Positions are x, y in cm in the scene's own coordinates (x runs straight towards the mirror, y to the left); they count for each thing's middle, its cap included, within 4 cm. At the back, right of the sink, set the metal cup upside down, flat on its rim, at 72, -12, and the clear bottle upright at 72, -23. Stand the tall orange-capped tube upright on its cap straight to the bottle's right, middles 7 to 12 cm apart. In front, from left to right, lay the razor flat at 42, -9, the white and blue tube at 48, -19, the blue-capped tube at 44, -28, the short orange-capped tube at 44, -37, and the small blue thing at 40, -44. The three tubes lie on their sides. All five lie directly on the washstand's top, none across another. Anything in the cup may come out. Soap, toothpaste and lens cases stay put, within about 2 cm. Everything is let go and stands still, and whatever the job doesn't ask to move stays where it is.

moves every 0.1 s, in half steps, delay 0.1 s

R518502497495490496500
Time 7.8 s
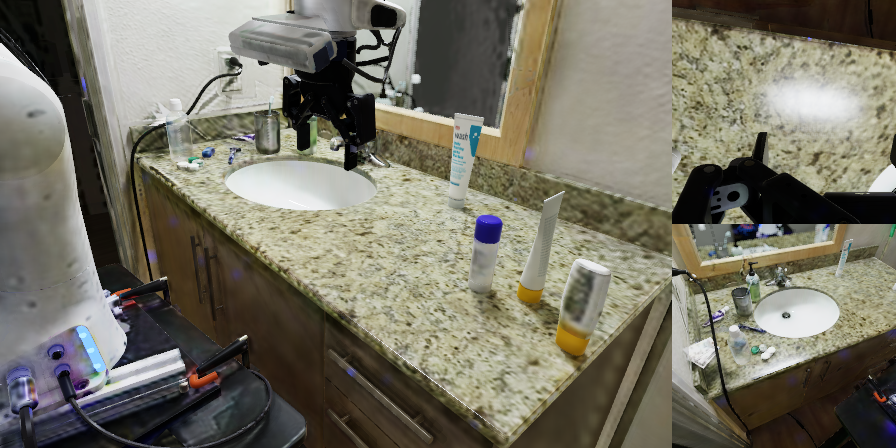C525 R498548402501599513427492568088e395446347

R537502494490480491500
R561504490483466487500
R580504487480458484500
R593506487476452483500
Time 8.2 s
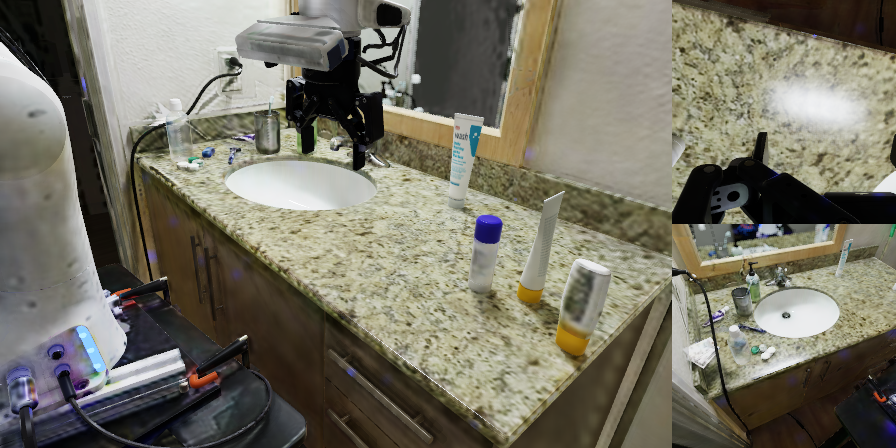C525 R503548401505600508419499559088e398445349

R599506486473450484500
R599506486473450484500
R601506487473450486500
R602506485470450487500
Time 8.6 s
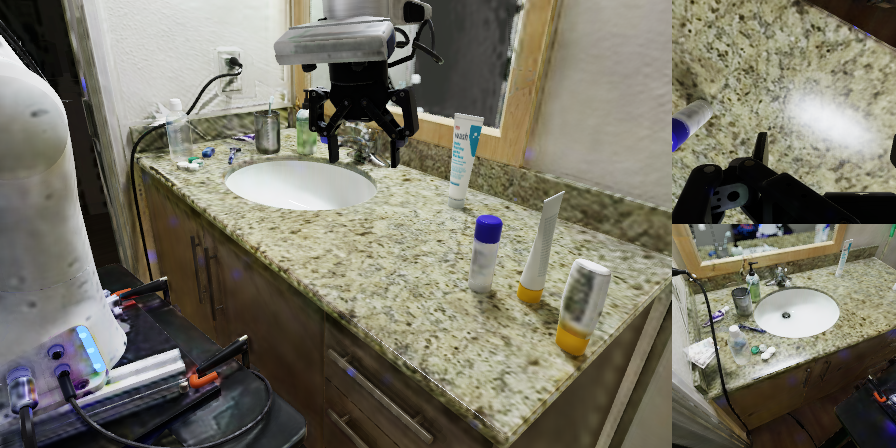C525 R513549399511599499409511540088e405443354

R602506485470450489500
R602504485470450489495
R602504485469450491495
R602504485467452493494
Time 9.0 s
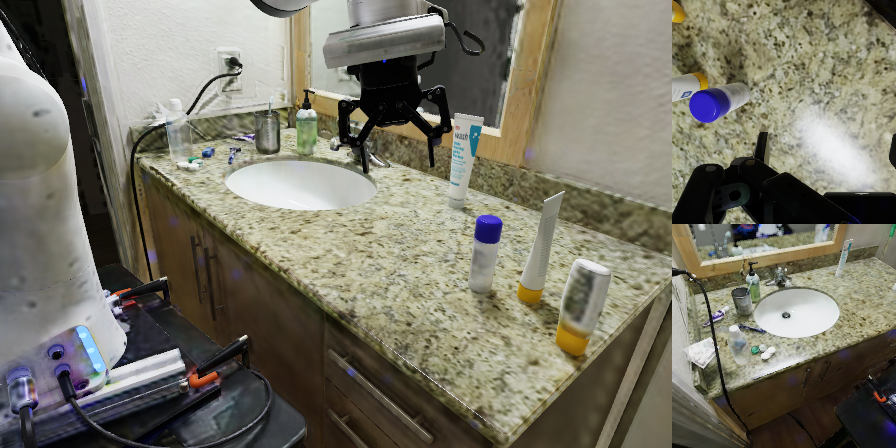C525 R526550397518598489403520514085e413442361

R602504485467452493500
R602506485466452495495
R602506485466452497500
R602506485463452498500
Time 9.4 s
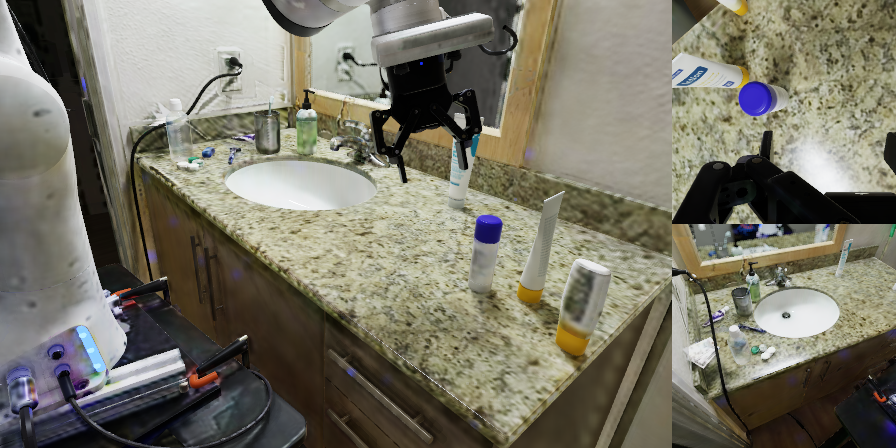C525 R539551395525594477404522485077e422442368

R602506485463454498500
R604506486463454498500
R602506485463454500500
R578504489473468501500
